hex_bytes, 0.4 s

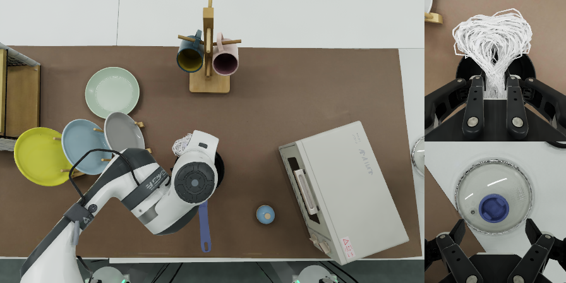R 844 767 40, 0 100 0, 91 0 -42, 87. L -54 730 28, -8 99 14, 91 1 41, 27. Camera 864, 1 99 12, 100 -1 0

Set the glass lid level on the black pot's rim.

7F97F880B7F47FD7F900C73981F7FF7F27F77F7B15
